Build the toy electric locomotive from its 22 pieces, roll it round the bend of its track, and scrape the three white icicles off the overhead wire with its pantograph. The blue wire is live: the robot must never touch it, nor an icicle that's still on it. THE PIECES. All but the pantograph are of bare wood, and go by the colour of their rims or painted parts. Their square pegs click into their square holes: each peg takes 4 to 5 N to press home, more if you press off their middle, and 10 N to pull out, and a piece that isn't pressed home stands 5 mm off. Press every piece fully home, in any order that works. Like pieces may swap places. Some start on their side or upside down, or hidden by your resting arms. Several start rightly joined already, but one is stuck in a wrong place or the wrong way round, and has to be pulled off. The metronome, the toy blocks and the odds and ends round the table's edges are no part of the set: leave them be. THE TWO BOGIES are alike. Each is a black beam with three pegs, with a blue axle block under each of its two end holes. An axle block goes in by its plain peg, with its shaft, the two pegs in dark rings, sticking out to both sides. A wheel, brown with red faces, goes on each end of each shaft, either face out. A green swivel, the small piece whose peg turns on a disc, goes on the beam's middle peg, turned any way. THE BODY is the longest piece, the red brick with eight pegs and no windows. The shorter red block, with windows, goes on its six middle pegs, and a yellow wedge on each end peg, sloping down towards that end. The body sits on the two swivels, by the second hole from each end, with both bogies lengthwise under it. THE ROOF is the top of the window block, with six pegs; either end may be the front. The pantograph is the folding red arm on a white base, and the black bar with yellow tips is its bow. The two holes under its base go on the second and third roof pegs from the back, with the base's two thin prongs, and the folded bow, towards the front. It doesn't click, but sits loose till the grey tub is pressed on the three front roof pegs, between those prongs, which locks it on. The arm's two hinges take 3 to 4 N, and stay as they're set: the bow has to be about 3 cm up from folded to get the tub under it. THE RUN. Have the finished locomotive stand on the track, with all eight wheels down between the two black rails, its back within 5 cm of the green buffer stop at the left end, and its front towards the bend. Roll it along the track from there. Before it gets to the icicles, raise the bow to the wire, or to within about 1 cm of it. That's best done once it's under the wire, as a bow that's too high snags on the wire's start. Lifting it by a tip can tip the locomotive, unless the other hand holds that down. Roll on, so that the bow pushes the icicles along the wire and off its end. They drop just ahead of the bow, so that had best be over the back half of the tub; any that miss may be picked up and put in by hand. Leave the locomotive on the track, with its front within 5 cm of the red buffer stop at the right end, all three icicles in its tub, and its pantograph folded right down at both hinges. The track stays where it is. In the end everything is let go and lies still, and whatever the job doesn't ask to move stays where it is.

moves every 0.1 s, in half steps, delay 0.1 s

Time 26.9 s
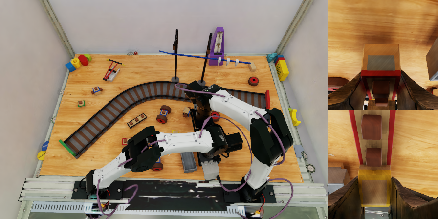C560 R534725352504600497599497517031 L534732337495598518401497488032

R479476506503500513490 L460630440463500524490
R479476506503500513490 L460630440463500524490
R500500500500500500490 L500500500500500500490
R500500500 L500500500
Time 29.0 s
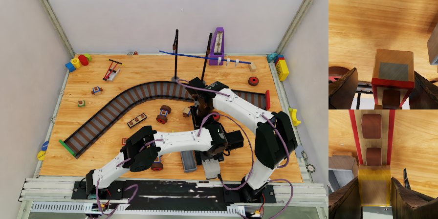C560 R533719352499600498599502516031 L534728338498598519401500488055

R510536503496498489490 L494530495497502505500
R512536504496498489490 L494530495497502505500
R510536503496498489490 L494530495496502507500
R512536504496498489490 L494530495496502507500
R510536503496498489490 L494530495496502507500
R510536503496498489490 L494530495497502505500
R510536503496498489490 L495530496497502505500
R512536504496498489490 L494530495497502505500
R512536504496498489490 L494530495496502507500
R510536503496498489490 L494530495496502507500
R510536503496498489490 L494528495496502507500
R510536503496498489490 L494528495497502505500
R510536503496498489490 L494528495497502505500
R510536503496498489490 L494528495497502505500
R510534503498498490490 L493528496496502507500
R510530503499500493490 L493528496496502507500
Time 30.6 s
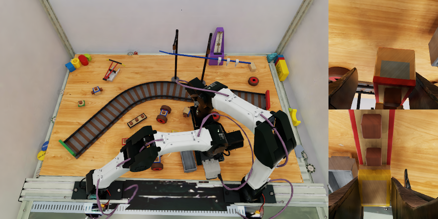C560 R533720352499600497599501516031 L534728338498598519401500487055

R510528503499500493490 L493526496496502507500
R510528503497500492490 L493526496497502505500
R510528503497498492490 L493526496497502505500
R511528501499498493490 L493526496497502505500
R511528501497498492490 L495522497497502505500
R508528502497498492490 L495520497497502505500
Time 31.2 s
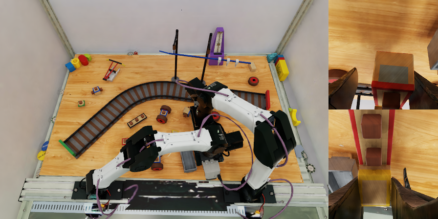C560 R532720352499600497599501516031 L534729338498598519401500488055

R509528500497498492490 L495518497499502506500
R511528501497498492490 L495518497499502506500
R511528501497498492490 L494518499499502506500
R515526514497506501490 L492504498500500504514
R521524526495514511490 L487490498502500505514
R524522528495518515490 L478470496503498504511
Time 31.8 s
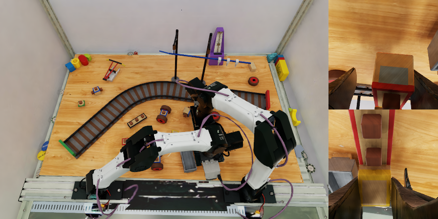C560 R533720353498600497599502515031 L534729338498598518401500488063

R523522522493518519490 L470452494504498502500
R513524504493512519490 L460430491504498497500
R508522493493508519490 L453408488506498492500
R503516486496504518490 L447394485507500486500
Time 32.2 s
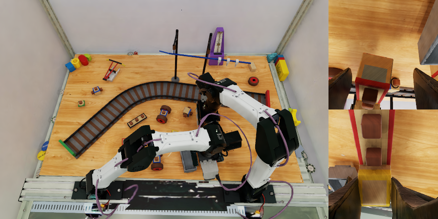C560 R537721357490599495599511504031 L531726337497598518401499487069

R498508486498502517490 L445394484507500481500
R499508488501500512490 L457422488506500487500
R494506490503500513490 L462428490508502484500
R493504492503500513490 L462432490510504480500
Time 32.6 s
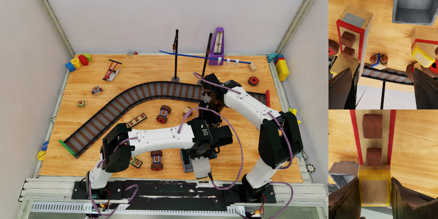C560 R536720355482598495598518501031 L523712335505598520401508486069

R493504492503500513490 L461444490508504484500
R488496496505500513490 L462424490511506472500
R485494499506500514490 L468414493513508464500
R485494499506500514490 L468432493513508469500
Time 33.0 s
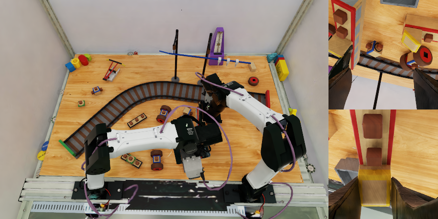C560 R535718355477597497597523502031 L516704333513597522402517486069

R478488500507502517490 L465426494513510464500
R472484502508502520490 L466428497514510458500
R475488501506502519490 L471448499512510466500
R468482502509502522490 L470444501511510459500
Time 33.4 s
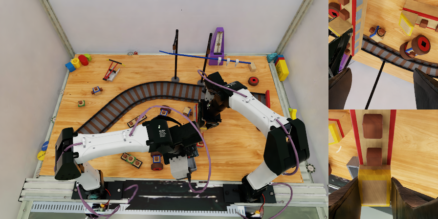C560 R532714356470595501595530502031 L507695331529592526406533490069

R462476504509504527490 L474442507510510452500
R454470504511504532490 L466454510509510446500
R447464503511504537490 L468450511509510442500
R442466500510502543490 L483450516508512439500
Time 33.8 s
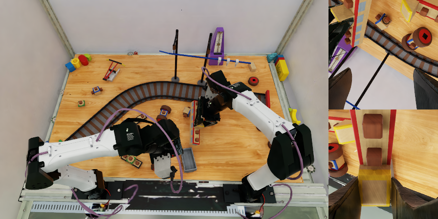C560 R529709356460591506592540501031 L498690332547584528414551492069

R439466497508502546490 L497458521505512440500
R439468492505500549490 L507464526502514441500
R437466491503500553490 L514466527501516443500
R437464491504498555490 L517460529501520443500
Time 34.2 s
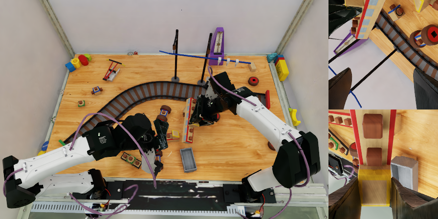C560 R522703355444582510583556499031 L492687336566569529430571491069

R437462491503496557490 L520454528503522444500
R439458492502494559490 L518452527505526445500
R441454493504492560490 L517450524507528445500
R443452494504490560490 L515452519509530446500
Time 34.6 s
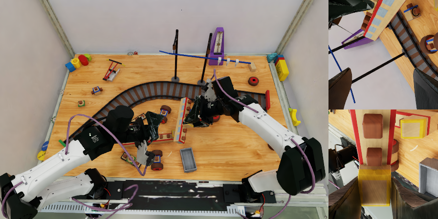C560 R516699353427568510568573497031 L489686343581553526448585489069

R447450494504488560490 L514450513511532450500
R448446497507486559490 L513452506512534453500
R449442495508484557490 L510452503513534455500
R452442494508482555490 L508458497511534459500
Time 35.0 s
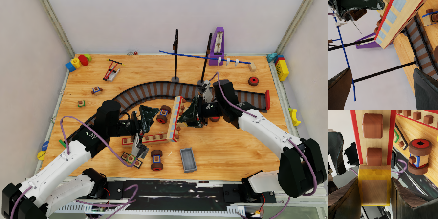C560 R509694353413549508549587496031 L488684348591535520466594491069

R455446491508480551490 L505466494511534465500
R464462491507482539490 L507472490507530472500
R471474490506482532490 L505476489508528475500
R476482490505484527490 L504480488506526478500
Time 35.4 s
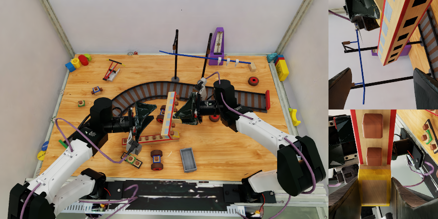C560 R504686353405530503530595499031 L487682349597521512479598497069

R478488489505484527490 L500486491504522482500
R481494488505486522490 L499488493503520486500
R484498488503486521490 L497488492504520487500
R484494488503486521490 L495490493504522487500
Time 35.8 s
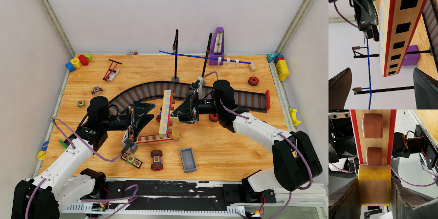C560 R501682352402520499520598499031 L487680350599513505487599500069

R482494487502486523490 L489494495504522487500
R486500487503488517490 L495496493503518490500
R493504488503492513490 L498496490504514493500
R496506489505496507490 L504496488503512495500
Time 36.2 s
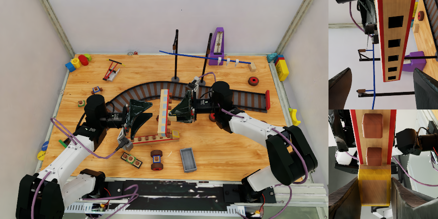C560 R499680352401512494512599498031 L485679350600508499492600502069

R497512492506496505490 L504500491501508498500
R497518492505498503490 L503504495
R497518492 L502506496
R499520493 L502506496
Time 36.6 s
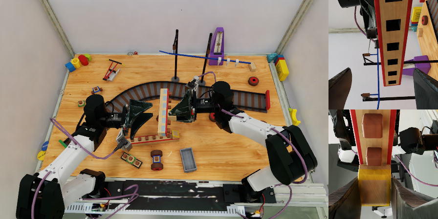C560 R498679351401510493510599499031 L485678349600507496493600504069

R499520493 L503506499
R499520493 L503506499
R497520492 L503506499
R499520493 L503506499
R498516495 L503506499
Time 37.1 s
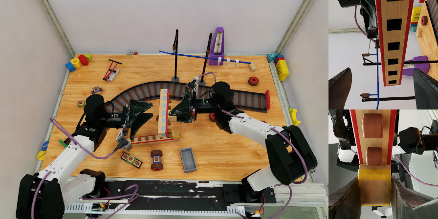C560 R499679351401510493510599499031 L485678349600507496493600503069

R497510496 L501506498
R496510498
R496510498
R496510498
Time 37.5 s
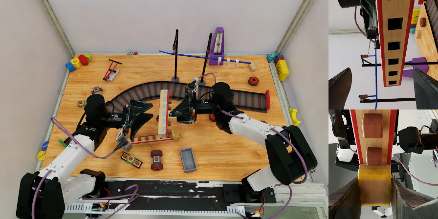C560 R499680351401510493510599499031 L485679349600507495493600502069

R496510498
R496512498
R497510496
R499508497
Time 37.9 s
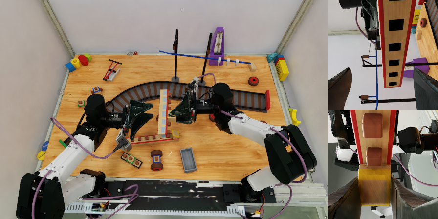C560 R498680351401510493510600500031 L485678349600507495493600503069

R499504497
hold
hold
R500504500
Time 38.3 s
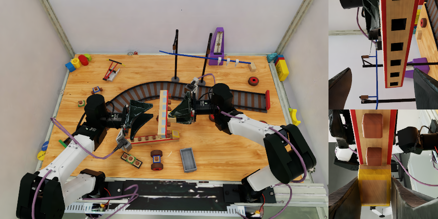C560 R498681350401510493510600500031 L485679349600507495493600503069

R500504500
R500504500 L500498500499500497500
R500504500 L496494498500498496500
R500504500 L495492497501498494500
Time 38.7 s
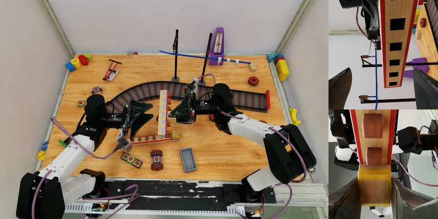C560 R498681350401509493509600500031 L485679349600507495493600503069

R500504500 L496486500501498494500
L496482498503500495500
L499480497504500495500
L499484497
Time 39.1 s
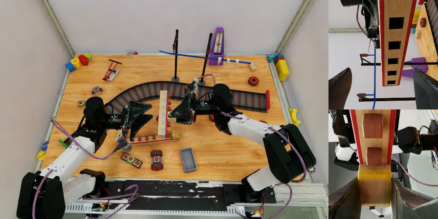C560 R498681350401509493509600500031 L485679349600505495495600502069

L501488498
L501488498
L501488498
L501490498
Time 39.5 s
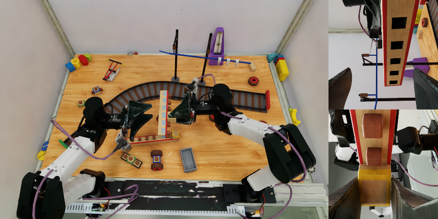C560 R498681350401509493509600501031 L485679349600505495495600502069

L501490498
L501490498
L501490498
L501490498
L501490498
L501492498
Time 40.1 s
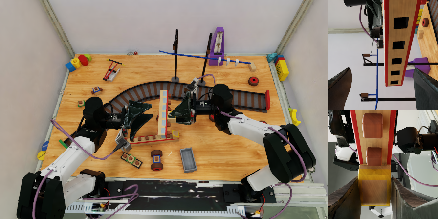C560 R498681350401509493509600501031 L485678349600504495496600502069

L500496500
hold
hold
hold
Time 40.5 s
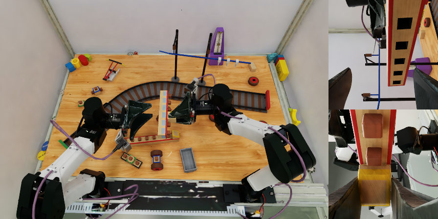C560 R498681350401509493509600501031 L485678349600504495496600503069

R500492500499500502490
R501474498501500507490
R502464496500500509490
R502466496500500509490
R504472497499500506490
R502478496
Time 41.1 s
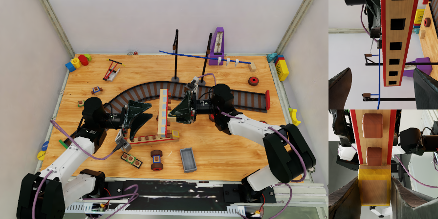C560 R498679351401507493507600502031 L485678349600504495496600503069

R502480496
R504482497
R504482497
R502482496
R503482499
R503482499
R503482499
R501482498
R501482498
R503482499
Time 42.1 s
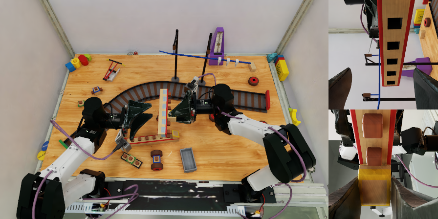C560 R498679350401507493507600501031 L485678349600504495496600503069

R503484499
R503484499
R501484498
R503484499
R503484499
R501484498
R501484498
R503484499
R503484499
R503484499
R501484498
R503484499
R501484498
R501484498 L505510503498502499500
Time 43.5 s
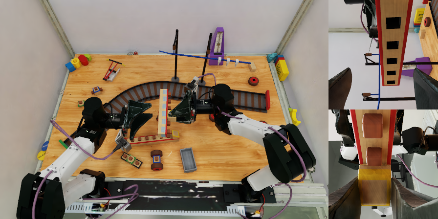C560 R498679350400507492507600501031 L485678349600504496496600503069

R501484498 L510518503497502496500
R503484499 L512524504
R503484499 L510514503
R501486498 L509500500503502495500
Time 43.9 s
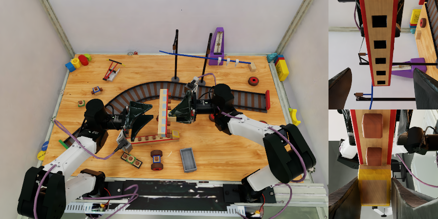C560 R498678350400506492506600500031 L485682350600503495497600500069

R501486498 L511500501503502495500
R503488499 L511508501
R503488499 L513512500500504496500
R503488499 L511506501
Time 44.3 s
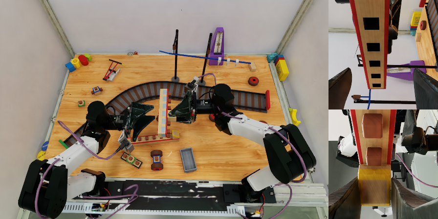C560 R498678350400506492506600500031 L487683350600502494498600500069

R501488498 L507502499
R501488498 L505496498
R502488501 L504492497
R500490500 L504496497
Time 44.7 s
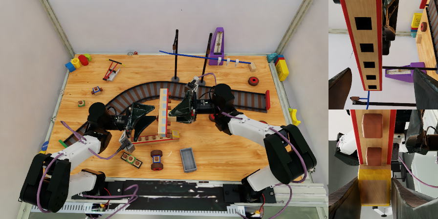C560 R498678350400506493506600501031 L487684350600500493500600500069

R500492500
R500492500
R502492501
R500492500
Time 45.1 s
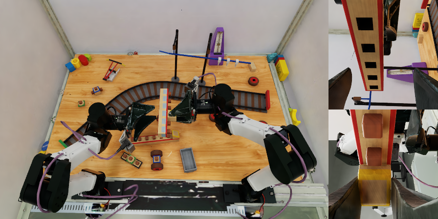C560 R498678350400506493506600501031 L487684350600500493500600501069

R500492500
R500492500
R500492500
R502492501
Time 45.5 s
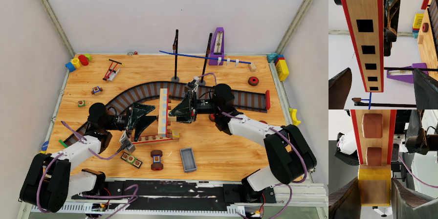C560 R498677350400506493506600501031 L488684350600500493500600501069

R500492500
R499494502
R499496502
R499496502
R501496503
R501496503
R499496502
R499496502
R499496502
R501496503
R499496502
R499496502
R499496502
R499496502 L514498498
R499496502 L525494499
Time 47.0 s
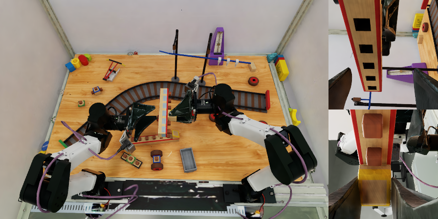C560 R498677350400506493506600501031 L488684350600500493500600501069

R501496503 L532494498
R499496502 L522494506
L517490511
L516488512
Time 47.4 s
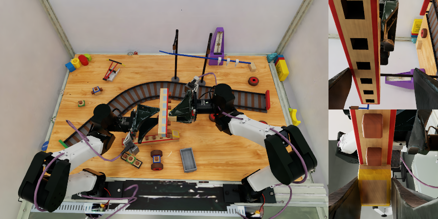C560 R498677350400506493506600501031 L492684348600500491500600500069

L519486512
R501496503 L520486510
R499496502 L519484512
R499496502 L519484512
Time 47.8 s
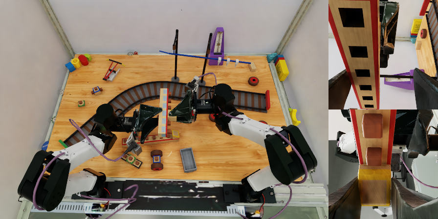C560 R498677350400506493506600501031 L494684347600500492500600499069

R499496502 L514484512504496500500
R501496503 L507484512506496501500
R499496502 L504484511506498501500
L502484510506498501500
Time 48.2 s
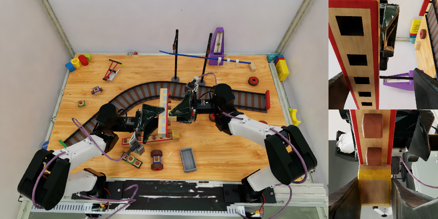C560 R498677350400506493506600501031 L496684348600501493499600498069

L501484507506498501500
L501484507507498499500
R501496503 L501484507
L501484507
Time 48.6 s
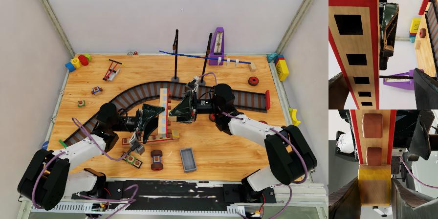C560 R498677350400506493506600501031 L496684348600501493498600498069

L501484507
L501484507
L502484505
L502484505
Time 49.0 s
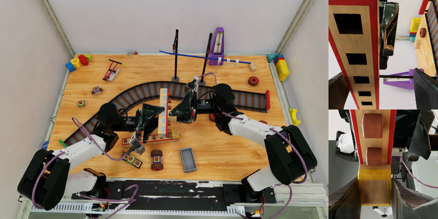C560 R498677350400506493506600501031 L496684348600501493498600498069

L500486504
L501488503
L499490502
L499490502
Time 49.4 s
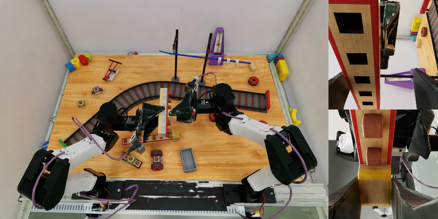C560 R498677350400506493505600501031 L496683349600501493499600499069

L499488502
L499488502
L499488502
L499488502
L499488502
L499490502
L500492500
L500494500
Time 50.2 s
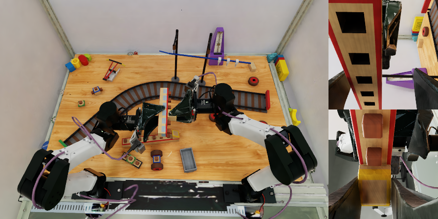C560 R498677350400506493505600501031 L496683349600501494499600500069

L500496500
L498496499
L500494500
L499492502
L499492502
L499494502
hold
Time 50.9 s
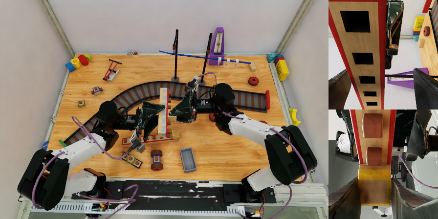C560 R498677350400506493505600501031 L497682349600501494499600501069

hold
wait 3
L500498500500502500460
L501498498500502500460
L501498498500502500460
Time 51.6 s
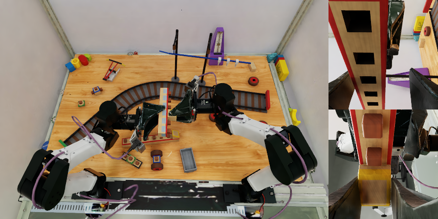C560 R498677350400506493506600501031 L497680349600500494500600502046

L499518497494502504486
L499518497494502504487
L500518496494502504487
L500518496494502504490
L499518497494502504490
L500518496494502504490
L499518497494502504490
L499518497494502504490
L499518497494502504490
L499518497494502504490
L500518496494502504490
L500518496494502504490
L500518496494502504490
R503498499 L496516503494498504490
R507498499 L492512507495496502490
R511498496500498500490 L490510511497494501490
R513498495 L486508515497490501490
R517498493500496500490 L483506521500488500490
R520500492 L481504524500486500490
R520500492 L480504523500486500490
R524500492500494500490 L477502529501484498490
R527500491500492500490 L475500532501482498490
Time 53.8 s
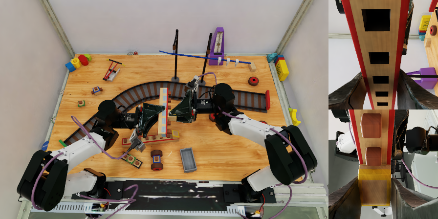C560 R498677350400506492506600502031 L497679350600500494501600504032

R527500491500492500490 L475500532501482498490
R527500491498492499490 L475500532501482498490
R527502491498492499490 L475500532501482498490
R527502491498492499490 L475500532501482498490
R527502491498492499490 L475500532501482498490
R527502491498492499490 L475500532501482498490
R527500491498492499490 L475500532501482498490
R527500491498492499490 L475500532501482498490
R527502491498492499490 L475500532501482498490
R529504490498492499490 L471496537503480499490
R533508487498490499490 L469492540504478497490
R533508487498490499490 L469492540504478497490
R534512485497490496490 L465490543504476495490
